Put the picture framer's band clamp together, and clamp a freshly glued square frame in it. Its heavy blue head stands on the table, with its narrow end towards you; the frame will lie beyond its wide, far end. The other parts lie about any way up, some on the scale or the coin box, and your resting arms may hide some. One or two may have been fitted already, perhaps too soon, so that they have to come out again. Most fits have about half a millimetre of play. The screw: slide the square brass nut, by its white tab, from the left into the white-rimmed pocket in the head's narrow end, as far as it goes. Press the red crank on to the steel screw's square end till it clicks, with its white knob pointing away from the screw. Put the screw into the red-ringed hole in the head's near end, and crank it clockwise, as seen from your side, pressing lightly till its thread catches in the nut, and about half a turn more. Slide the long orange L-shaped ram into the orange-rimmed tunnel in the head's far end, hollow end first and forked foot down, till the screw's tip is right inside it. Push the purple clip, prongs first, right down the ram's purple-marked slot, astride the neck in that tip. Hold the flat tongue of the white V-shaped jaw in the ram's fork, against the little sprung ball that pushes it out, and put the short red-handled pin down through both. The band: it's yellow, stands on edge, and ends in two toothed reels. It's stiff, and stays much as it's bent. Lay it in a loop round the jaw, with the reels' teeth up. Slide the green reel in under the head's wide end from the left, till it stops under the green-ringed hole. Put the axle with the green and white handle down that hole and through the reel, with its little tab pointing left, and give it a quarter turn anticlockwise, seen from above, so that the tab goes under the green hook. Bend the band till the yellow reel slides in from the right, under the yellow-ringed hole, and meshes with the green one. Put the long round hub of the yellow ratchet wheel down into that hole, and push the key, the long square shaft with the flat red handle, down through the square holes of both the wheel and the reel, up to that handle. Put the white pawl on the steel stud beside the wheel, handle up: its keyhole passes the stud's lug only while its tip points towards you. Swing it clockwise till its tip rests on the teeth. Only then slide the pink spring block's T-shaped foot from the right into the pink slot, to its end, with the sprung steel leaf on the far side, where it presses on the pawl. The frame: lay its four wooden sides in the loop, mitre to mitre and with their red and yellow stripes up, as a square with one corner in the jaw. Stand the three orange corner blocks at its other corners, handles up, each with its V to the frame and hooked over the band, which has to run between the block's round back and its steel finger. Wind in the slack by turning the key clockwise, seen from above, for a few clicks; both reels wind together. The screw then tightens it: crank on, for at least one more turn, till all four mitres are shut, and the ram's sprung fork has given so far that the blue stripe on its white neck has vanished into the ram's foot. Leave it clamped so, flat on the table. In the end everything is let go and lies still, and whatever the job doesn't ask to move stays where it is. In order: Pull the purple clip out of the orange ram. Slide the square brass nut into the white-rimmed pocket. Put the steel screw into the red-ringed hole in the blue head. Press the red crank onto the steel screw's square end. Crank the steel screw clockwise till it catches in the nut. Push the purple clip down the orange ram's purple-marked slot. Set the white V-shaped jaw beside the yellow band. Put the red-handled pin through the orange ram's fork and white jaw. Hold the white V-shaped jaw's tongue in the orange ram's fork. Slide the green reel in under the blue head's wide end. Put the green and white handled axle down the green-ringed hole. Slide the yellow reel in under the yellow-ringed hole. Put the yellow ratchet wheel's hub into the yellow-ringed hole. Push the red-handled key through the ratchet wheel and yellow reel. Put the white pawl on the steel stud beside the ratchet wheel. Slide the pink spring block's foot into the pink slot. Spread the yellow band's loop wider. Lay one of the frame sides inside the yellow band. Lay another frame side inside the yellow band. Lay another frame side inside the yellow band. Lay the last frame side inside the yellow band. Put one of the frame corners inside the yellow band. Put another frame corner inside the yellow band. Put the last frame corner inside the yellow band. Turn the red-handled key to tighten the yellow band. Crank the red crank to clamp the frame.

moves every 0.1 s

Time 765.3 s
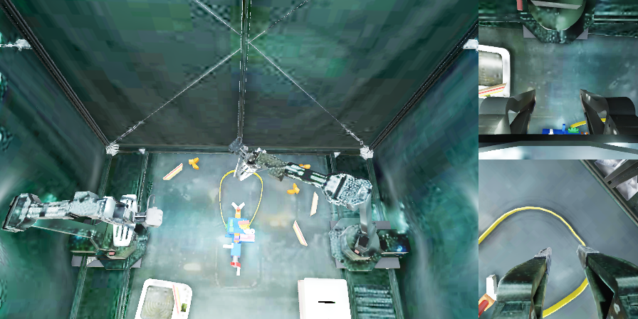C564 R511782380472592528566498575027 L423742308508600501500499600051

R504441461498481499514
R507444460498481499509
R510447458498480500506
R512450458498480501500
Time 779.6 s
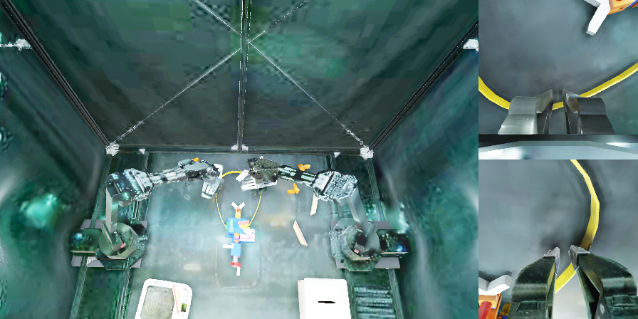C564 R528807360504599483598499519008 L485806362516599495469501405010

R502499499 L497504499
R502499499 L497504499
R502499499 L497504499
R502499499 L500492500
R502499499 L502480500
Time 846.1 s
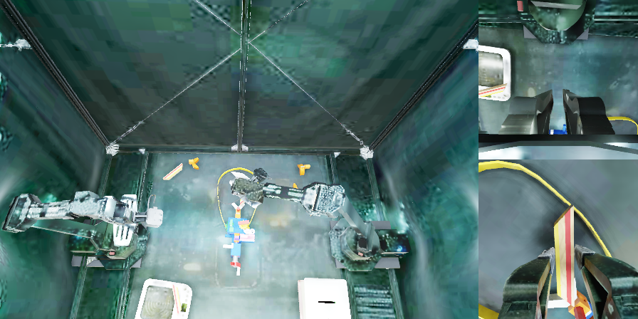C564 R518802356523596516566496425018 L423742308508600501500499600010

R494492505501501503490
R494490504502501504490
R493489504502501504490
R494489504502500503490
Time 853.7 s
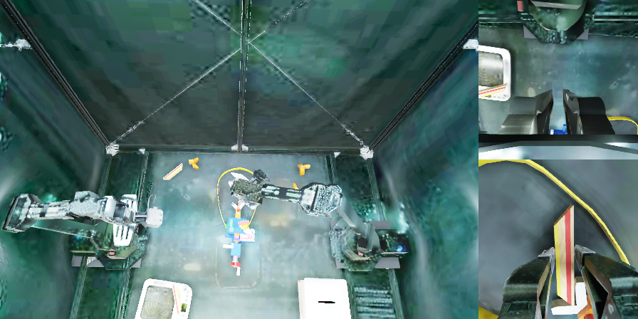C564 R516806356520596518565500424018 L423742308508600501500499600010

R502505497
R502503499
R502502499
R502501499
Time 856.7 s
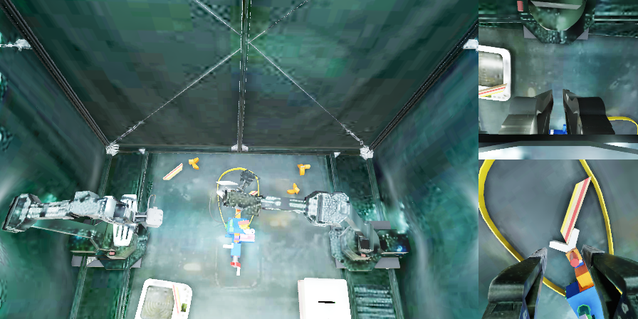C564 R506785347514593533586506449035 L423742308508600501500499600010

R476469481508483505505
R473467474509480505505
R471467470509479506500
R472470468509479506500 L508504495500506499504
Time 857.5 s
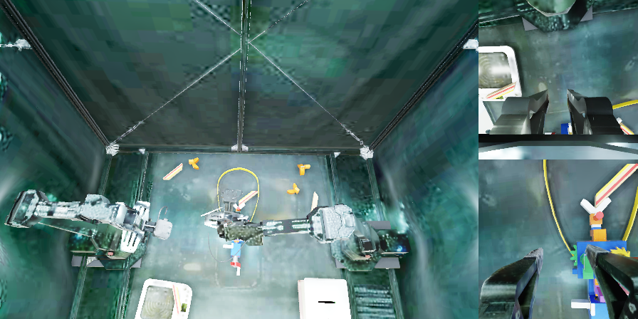C564 R491775327489585551599514498044 L431746302510599497522501598022

R477478463509478506500 L527521475498522499507
R479480462508479506500 L526522474497521498509
R481482461508479506500 L524523472497521498506
R488485473506486505500 L515516481498514499500
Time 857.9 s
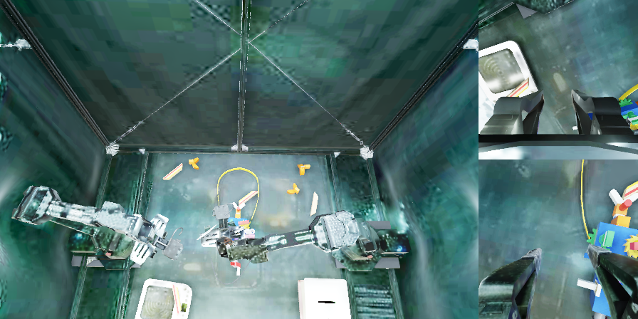C564 R485772315473580554596516524046 L441753294510599492546503589031

R488485473506486504500 L512516480498514499506
R487485471506484504500 L514519476498516498505
R489486475505487504500 L511516480498513498500
R490487469505485505506 L510517478498514498506
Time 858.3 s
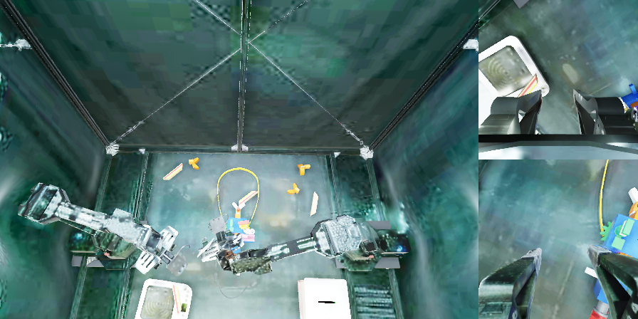C564 R482772306463576554590515540047 L445759286510599488561503579037

R490487466506483505506 L511520475498516498506
R491487472505487504500 L508516479498513498500
R492488468505486504500 L507517477498514498506
R492490465505484504500 L507521474498516498506
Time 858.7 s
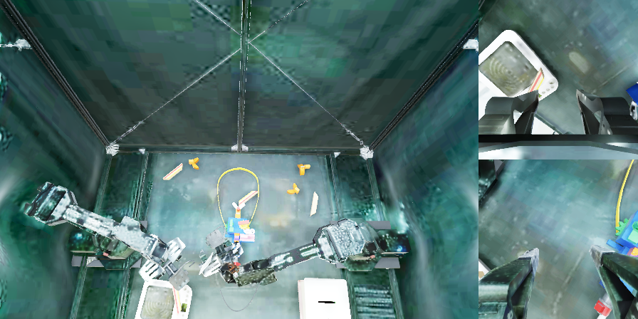C564 R480771296453572552582513556051 L449765279509598485574503567045

R493490470504486504500 L505518477498513498500
R495490466504485504500 L504518475498513498500
R495490464505484504500 L504522473498515497500
R495489469504486504500 L502519477498513498500
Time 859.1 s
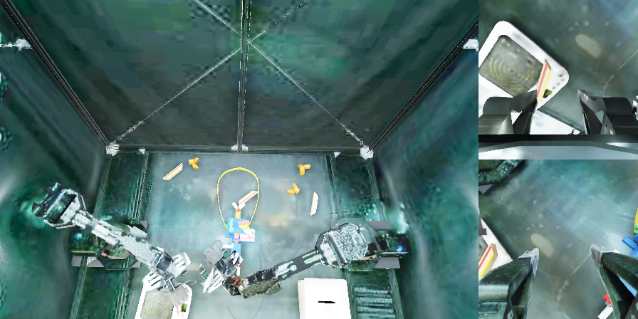C564 R478772287445569547572511568051 L451771271509598482584503555047

R497490464504485505500 L500520476498514498500
R498492462505484505500 L500522474498516497500
R498491466504486504500 L499519476498513497500
R500491463504485504500 L498517479498511498500
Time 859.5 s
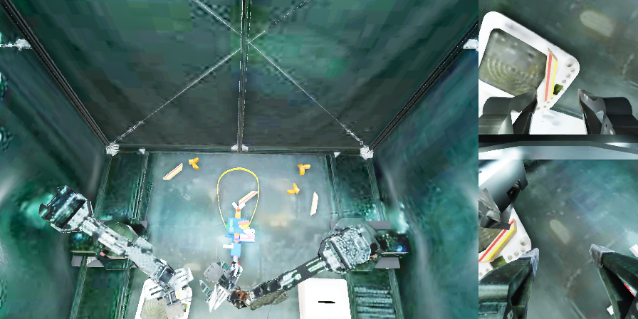C564 R478773274435565540557507582051 L452779261507597479593501537047

R500493462504484504500 L498516482498510498500
R500493466503486504500 L497513486498508498500
R502494465503486503500 L497506492499505499500
R503495468503487503500 L498502497
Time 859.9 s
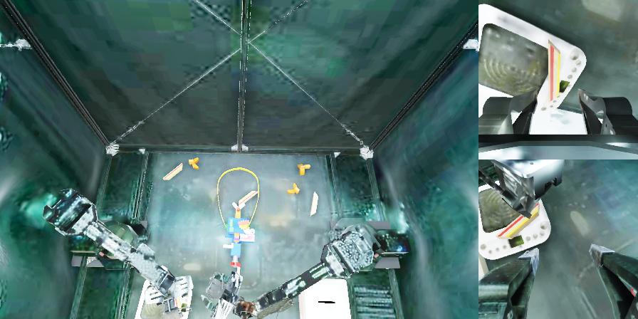C564 R479775263428562532543504590051 L452784257507597477596500529047

R503496470503488503500
R503496473503490503500 L498498500
R501495483501494503500 L498498499
R501495486501495502500 L499497499
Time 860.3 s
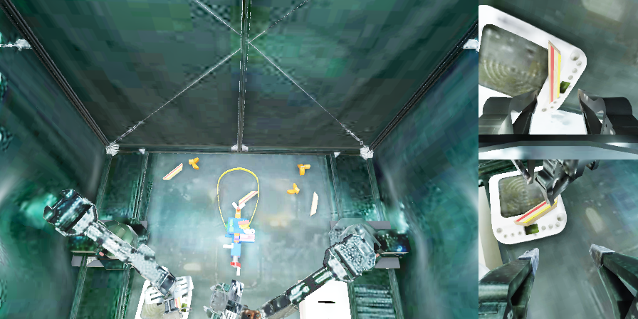C564 R480775257424560527534501594051 L451784257506597477596501529047

R500496486501495502500 L498498499
R501495485501495502500 L499497500
R501496485501495502500 L499498500
R501497486500495502500 L499497500
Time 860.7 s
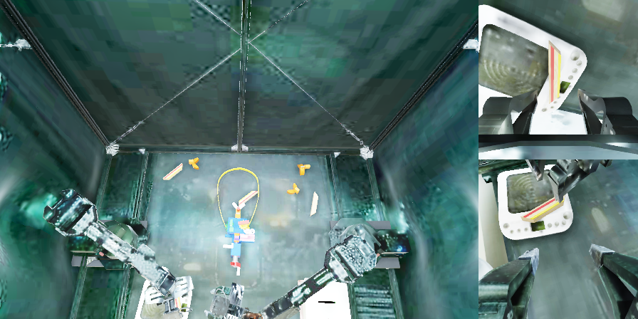C564 R481775254423559524530500595051 L451784257506597477596501529047

R501498487501495502500 L499498500
R501497487501496502500 L499497500
R501496488500497502500 L499498500
R501497491 L499497500
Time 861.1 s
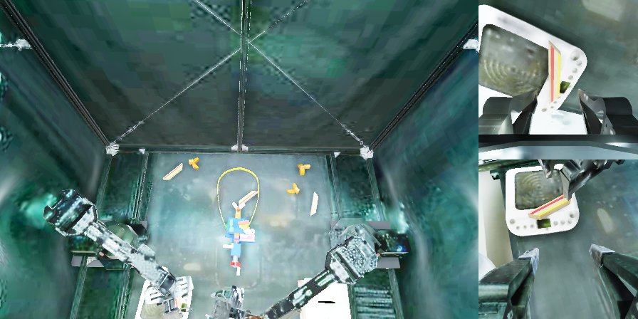C564 R481775251421558522525498597051 L451784257506597477596501529047

R499497494 L499497500
R499497495 L499497500
R499497495 L499497500
R499497495 L499497500
R499497495 L499497500
R499497495 L499498500
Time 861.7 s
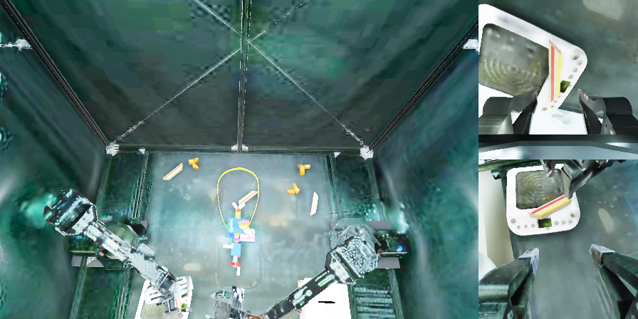C564 R481775251421558521525498597051 L451784257506597477596500529047

R499497496
R499498496
R499498498
R498498499
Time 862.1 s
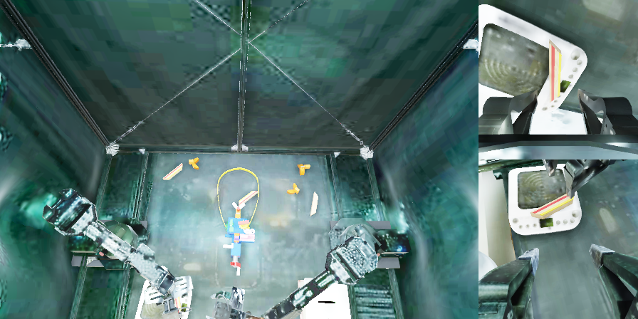C564 R481775250421557521525499597051 L451783257507597477596500529047

R498498499
R498498499
R498498499
R498498499
R498498499
R498497499
R499498500
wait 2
L500507500
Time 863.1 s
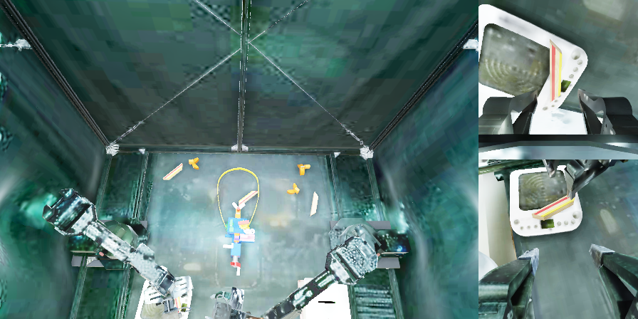C564 R481775250421557521525499597051 L451783257507597477596500529047

L500513498
L500517497500500500495
L499521497500501500495
L499521497500501500494
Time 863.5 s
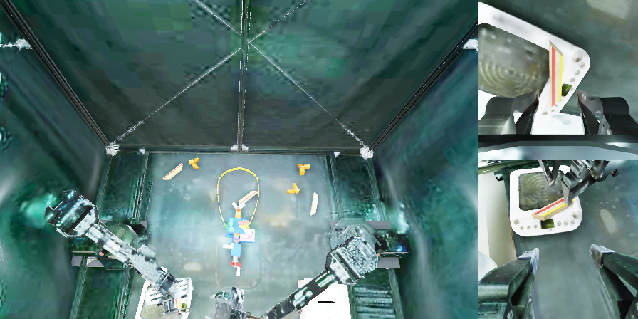C564 R481775250421557521525499597051 L451788256508597476596499528042

L499521497
L499514498
L499513498
L499514499
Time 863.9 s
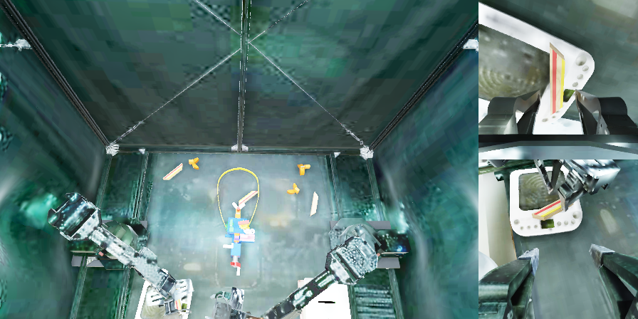C564 R481775250421557521525499597051 L451793255508597476596499528040

L499514499
L499510500
L499509500
L499510500
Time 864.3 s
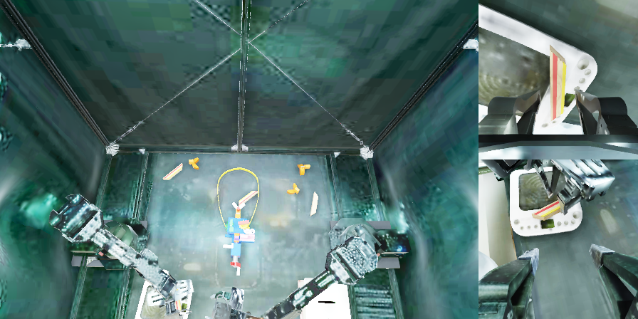C564 R481775250421557521525499597051 L451796255508597476596499528040

L500511500
L500512500
L499510500
L499507501
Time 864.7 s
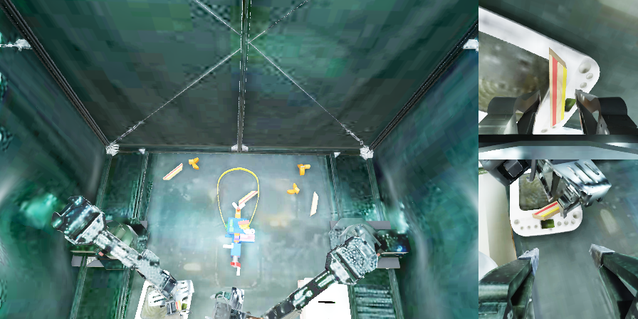C564 R481775250421557521525499597051 L451798255508597476596499528040

L499504501
L499503501
L499503500
L499503500
L499502500
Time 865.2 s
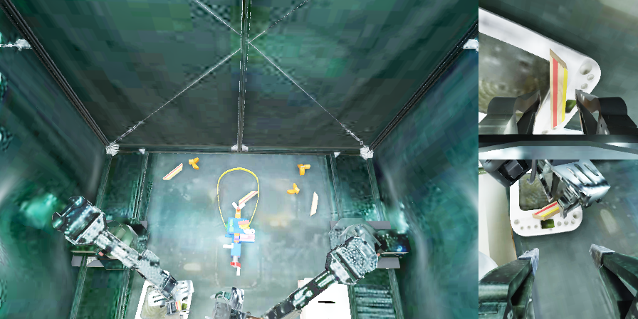C564 R481775250421557521525499597051 L450799255507597476596500528040

hold
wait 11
L500500500500500500460
L500500500500500500460
L501501501500500500474
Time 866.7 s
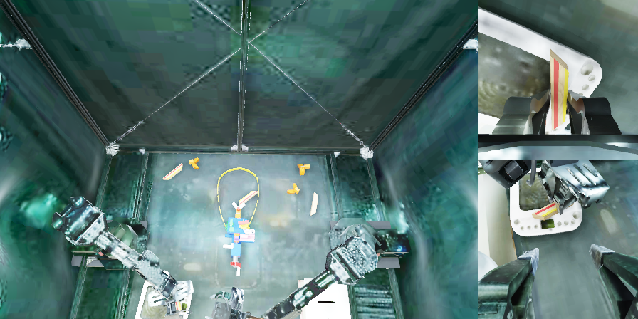C564 R481775250421557521525499597051 L450799255507597476596500528017

L501500501500500500483
L501500501500500500483
L501500501500500500483
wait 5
R500499512499496496500 L500488501
R500499527497494493500 L500476501
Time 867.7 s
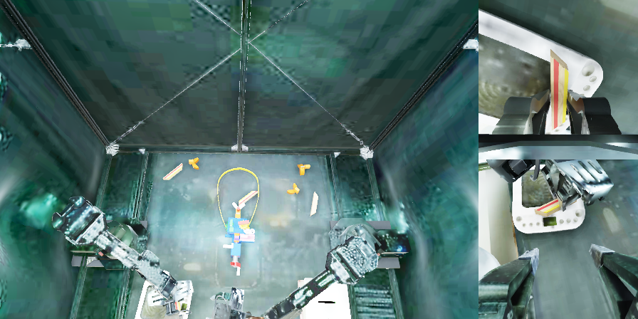C564 R481775249421558519522499597051 L450799255506597476596500527017

R500491541495493494500 L502466495499502497490
R499485549493494496500 L506461488496504494490
R501484544493493498500 L505463485495505493490
R504485540493493501500 L508459488495507491490
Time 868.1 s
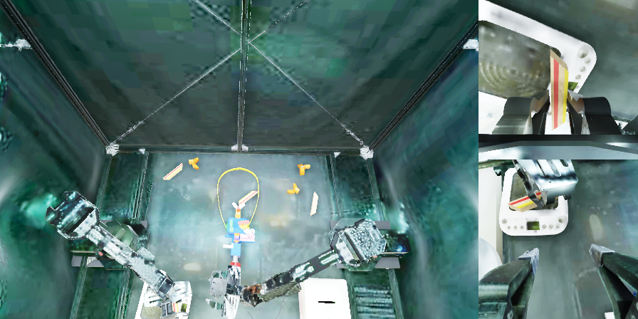C564 R481770264422563506511505599051 L450788253508596474597498523017

R506484539493494503500 L511455491494508490490
R506483540493494504500 L513451494494508489490
R505490528495497502500 L510465496496505492490
R506491529495499504500 L517471507497501494490
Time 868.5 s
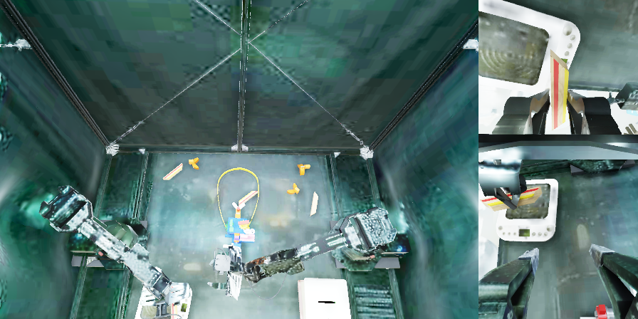C564 R482764275419559497505512599051 L452777252514594469598490514017

R509492530495498506500 L523471516498499494490
R510488538496497508500 L529468523498498493490
R506492532498499505500 L521474516498498494490
R508495532498500505500 L521479518499497496490
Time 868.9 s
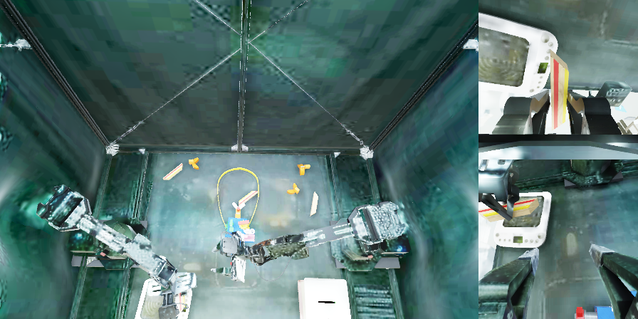C564 R484760285415552492500515599051 L459771259518593469598486515017

R511496531497500507500 L523482523500497497490
R513494538497501509500 L528481531500495497490
R509497532498502506500 L521485523500496498490
R512500530499504506500 L520489523500495498490
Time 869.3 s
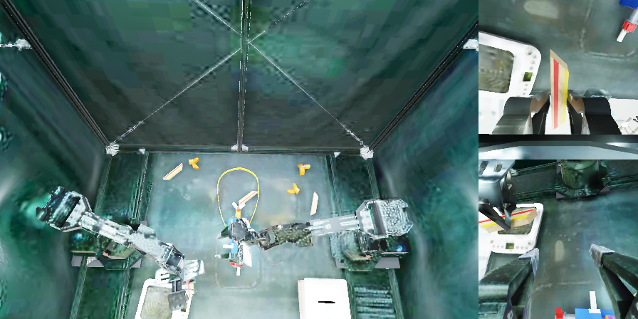C564 R487756295410543491498516599051 L466767268521593471597484519017

R515503531499504507500 L521490526501495499490
R517501539498506508500 L525491534501493499490
R512503534498506505500 L519492525501495499490
R514506532500506505500 L518492525500495499490
